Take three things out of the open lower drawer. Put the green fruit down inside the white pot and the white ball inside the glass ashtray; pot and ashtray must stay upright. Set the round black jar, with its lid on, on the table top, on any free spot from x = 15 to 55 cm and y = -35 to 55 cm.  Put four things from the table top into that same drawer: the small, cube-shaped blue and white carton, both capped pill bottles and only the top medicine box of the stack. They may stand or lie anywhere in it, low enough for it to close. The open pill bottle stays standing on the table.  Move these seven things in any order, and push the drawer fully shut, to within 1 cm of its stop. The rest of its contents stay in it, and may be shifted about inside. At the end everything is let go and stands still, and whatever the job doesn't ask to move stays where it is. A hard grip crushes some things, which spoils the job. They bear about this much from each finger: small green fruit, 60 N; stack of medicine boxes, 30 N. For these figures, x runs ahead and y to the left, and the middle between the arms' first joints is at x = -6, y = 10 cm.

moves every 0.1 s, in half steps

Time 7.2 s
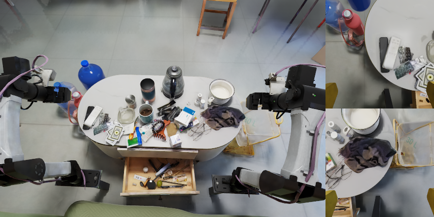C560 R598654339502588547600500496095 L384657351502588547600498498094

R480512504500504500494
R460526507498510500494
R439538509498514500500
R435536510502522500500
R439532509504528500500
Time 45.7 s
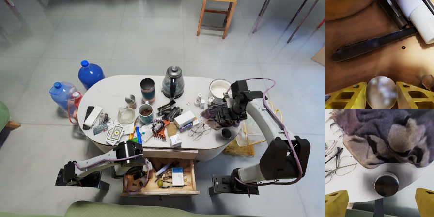C560 R578701345498599516599500515070 L470792300554582517531499405030

L498484498500500500504
L496476498
L498468498
L506446496
L509430491
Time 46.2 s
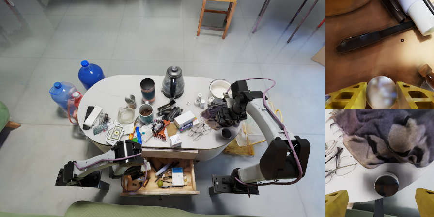C560 R578701345498599516599500515070 L467788299553583517531499405030

L504398482
L498378474
L488364475500492500500
L481362484500484502500
L466368499499474508500
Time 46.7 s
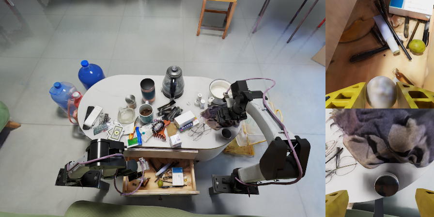C560 R578701345498599516599500515070 L469761294558579517531498405030

L449376508495468514500
L435384514494462521500
L421394513492460527500
L407408518491458535500
L406410524489458537500
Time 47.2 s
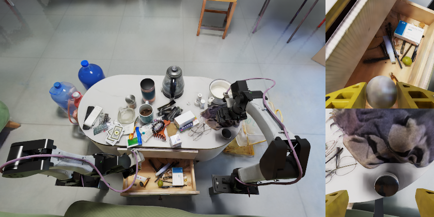C560 R578701345498599516599500515070 L466731297557578525548493412030

L409420540491458535500
L410432554491458533500
L415456563493462533500
L427466564492468529500
L443470567494472521500
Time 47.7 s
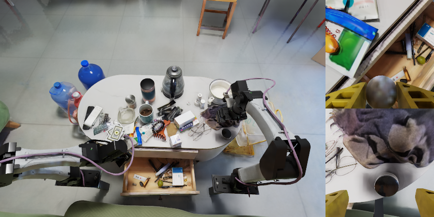C560 R578701345498599516599500515070 L455718309540586533569496427030

L458470570495478514500
L468476573497482510500
L474484572497486508500
L480486574497488506500
L484484576496488504500
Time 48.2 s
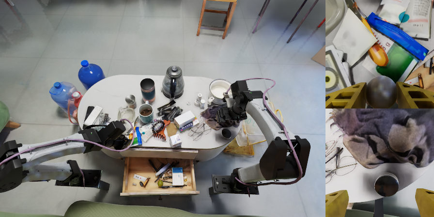C560 R578701345498599516599500515070 L449716325529589536580498440030

L488482577498488502500
L491482579498488502500
L491482579498488502500
L491482581500488502500
L489484581500488502500
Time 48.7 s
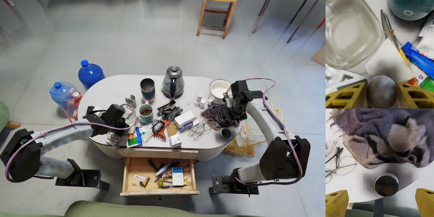C560 R578701345498599516599500515070 L446716343523590537586499450030

L491486581500488502500
L495496579500492502500
L498500572
L500500552502498500500
L506500546
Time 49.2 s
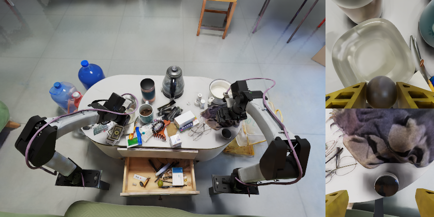C560 R578701345498599516599500515070 L444719356518591536589500455030

L509498539
L510498541504502496500
L509496533
L508494525506502497500
L509496517506502497500
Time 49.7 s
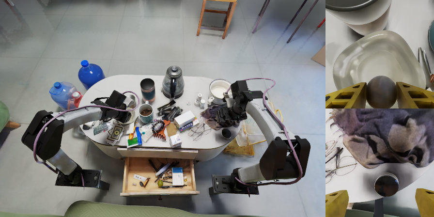C560 R578701345498599516599500515070 L444721361519591536589500455030

L507498515
L507504511
L505506508
L503506506
L500504502
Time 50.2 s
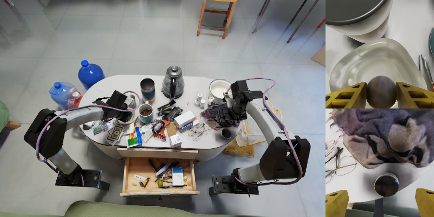C560 R578701345498599516599500515070 L445723363520590538589500455030

hold
L498502496
L498502496
L496502496
L496502496
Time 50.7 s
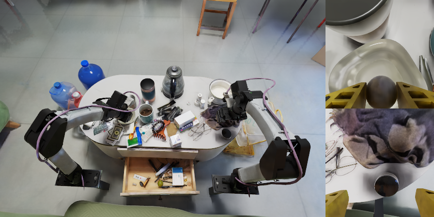C560 R578701345498599516599500515070 L445723363520590538589500455030

hold
hold
hold
hold
L500498498500500500514
L500498498500500500514
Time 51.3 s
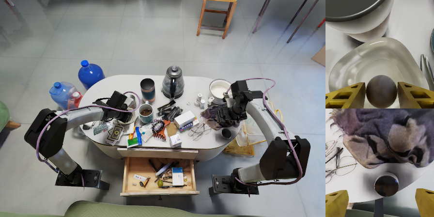C560 R578701345498599516599500515070 L445724363520590538589500455038

L500498500500500500511
hold
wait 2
L500488500
L500480500
L500470498
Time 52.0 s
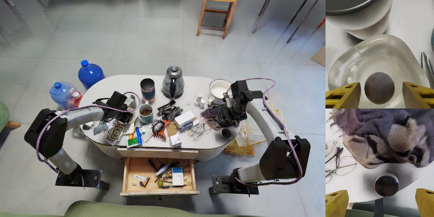C560 R578701345498599516599500515070 L444724362519591537589500455044

L504460500
L507448493
L513440487506500496500
L517438462
L523438444504500498500
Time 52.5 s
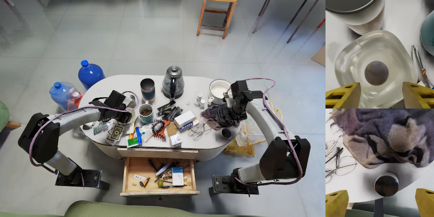C560 R578701345498599516599500515070 L445717358520590537588499453044

L534450429500506500500
L534466423496508504500
L536484423493512509500
L540490424493514511500
L546488432495518508500
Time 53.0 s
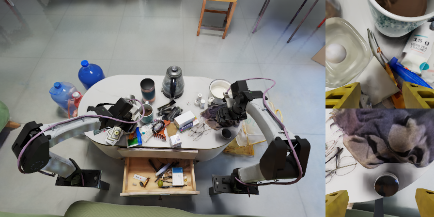C560 R578701345498599516599500515070 L455712343523592532582499442044

L553480439499518506500
L562474449501520506500
L568474452501520506500
L573484458499520506500
L571494460497520508500
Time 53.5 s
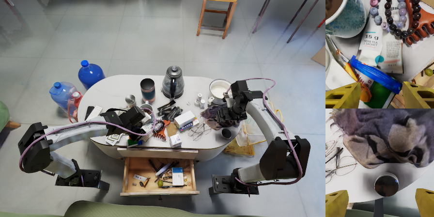C560 R578701345498599516599500515070 L469709331527593526570500429044

L573496466495522510500
L578494471495522510500
L582494477495524508500
L582496477495526508500
L582498475495528510500
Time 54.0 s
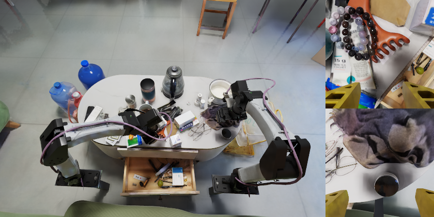C560 R578701345498599516599500515070 L486708327526594520558501419044

L584500475495530510500
L584500473493530511500
L578502473493530511500
L550504478495522510500
L539512481495518508500
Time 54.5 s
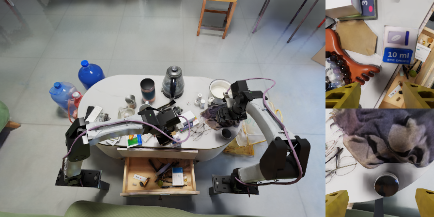C560 R578701345498599516599500515070 L502707324526596513544500410044

L533516483495514510500
L541518488495514508500
L537518489497512506500
L525520488497510506500
L519518490497508506500
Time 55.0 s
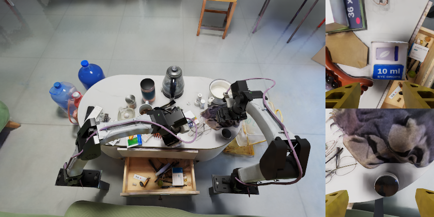C560 R578701345498599516599500515070 L508710324524596510539500408044

L519516492498506504500
L517518492
L515518493
L520518494
L520516494
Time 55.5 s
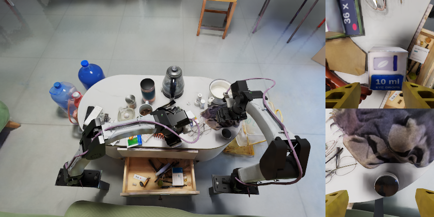C560 R578701345498599516599500515070 L511712324524597510538500407044

L513514493
L509510491
L509506491
L509504491
L509506491
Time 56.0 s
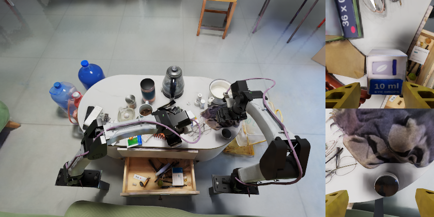C560 R578701345498599516599500515070 L512713324524597510537500407044

L505506492
L499506494
hold
hold
hold
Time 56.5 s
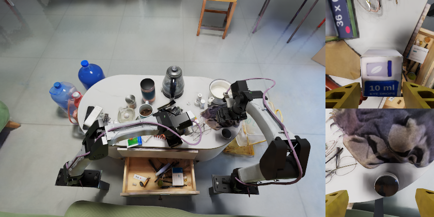C560 R578701345498599516599500515070 L512714323523597509536500407044

hold
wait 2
L502510502498502500526
L502520504498504500526
L504528502500504500515
L506530501
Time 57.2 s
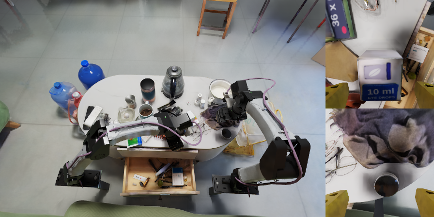C560 R578701345498599516599500515070 L513715323523597508535500406070

L506524501
L504526502
L502528502
L500530502
L500532502
